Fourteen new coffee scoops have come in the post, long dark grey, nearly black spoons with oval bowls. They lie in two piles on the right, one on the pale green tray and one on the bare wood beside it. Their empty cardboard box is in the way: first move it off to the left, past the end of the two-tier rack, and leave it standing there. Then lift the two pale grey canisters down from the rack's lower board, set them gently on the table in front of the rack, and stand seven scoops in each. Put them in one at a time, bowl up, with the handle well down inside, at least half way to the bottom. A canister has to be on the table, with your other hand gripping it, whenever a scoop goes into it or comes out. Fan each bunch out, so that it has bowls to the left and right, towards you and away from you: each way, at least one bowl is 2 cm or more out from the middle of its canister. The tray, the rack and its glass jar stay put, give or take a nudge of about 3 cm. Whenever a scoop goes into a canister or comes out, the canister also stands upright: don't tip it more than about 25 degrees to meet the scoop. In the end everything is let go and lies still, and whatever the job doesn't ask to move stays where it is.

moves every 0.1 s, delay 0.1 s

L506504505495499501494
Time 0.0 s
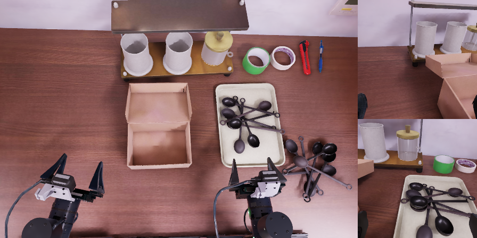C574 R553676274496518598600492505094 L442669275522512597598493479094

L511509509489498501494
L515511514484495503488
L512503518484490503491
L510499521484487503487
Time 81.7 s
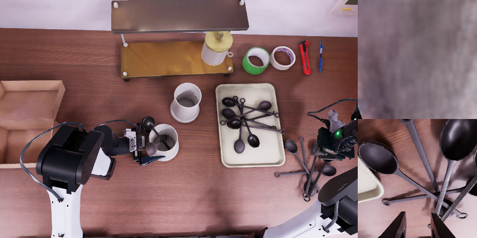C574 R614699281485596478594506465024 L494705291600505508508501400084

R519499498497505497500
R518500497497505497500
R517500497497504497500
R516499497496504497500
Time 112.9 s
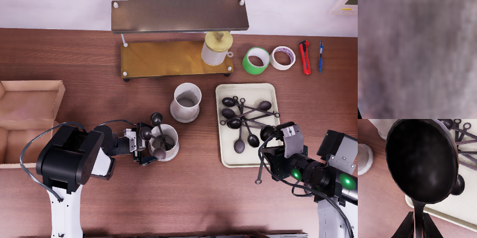C574 R558672280460578548590521539010 L494705291600505508508501400084

R463496499508485509490
R459495500510483509490
R451492500512480510490
R450491499511479511490
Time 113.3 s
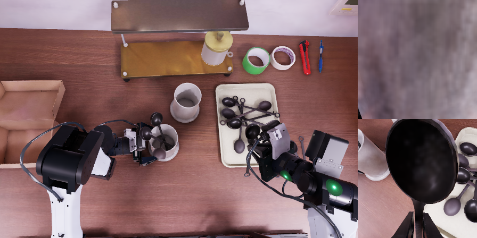C574 R548668282451571551583518553010 L494705291600505508508501400084

R450493498510479512490
R451493497510479512490
R451493495509478512490
R451493494508478512490
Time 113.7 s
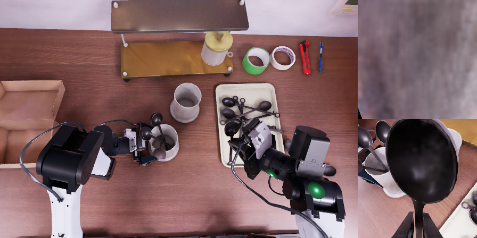C574 R534663284436558551568511573010 L494705291600505508508501400084

R452494494508478511490
R453496494507478511490
R454498494506478510490
R455499494505478510490
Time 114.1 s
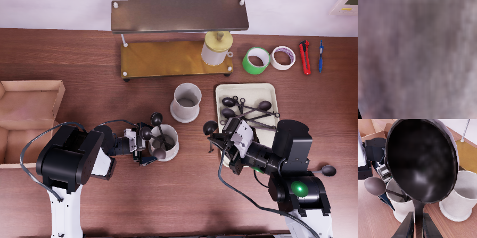C574 R518655285420542543547499588010 L494705291600505508508501400084

R455500493504477510490
R456500493504477509490
R456498493505477509490
R457492495508477509490
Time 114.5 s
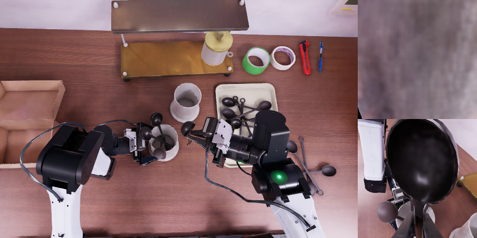C574 R504653286409532528527491596010 L494705291600505508508501400084

R463500495509480508490
R470511495509482507490
R482531492506487505490
R491550490503491502490
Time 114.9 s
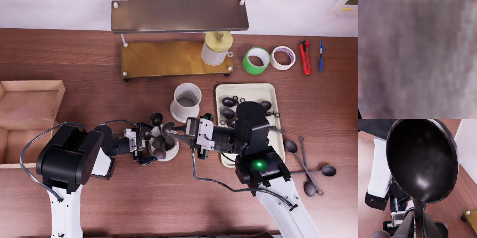C574 R495650287404521518513477596010 L494705291600505508508501400084

R496561488500494500490
R497560489500495500490
R497545489498496500490
R498542489497496499490
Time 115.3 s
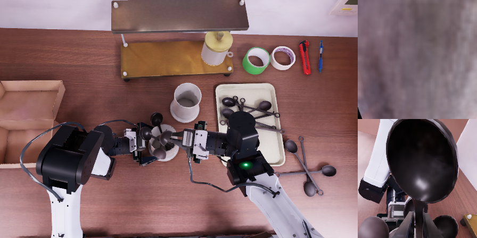C574 R494665286403518517510468594010 L494705291600505508508501400084

R498538489499496500490
R498540489499496500490
R498537489496496499490
R498532489496496499490
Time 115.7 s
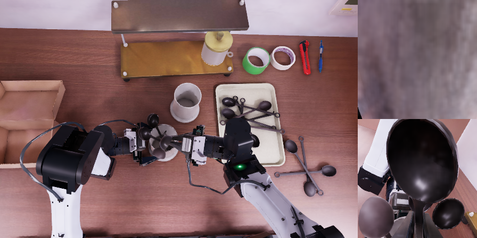C574 R494671286403516517510463592010 L494705291600505508508501400084

R498527489497496499490
R498527488496497499490
R498526488496497499490
R499526489496497499490
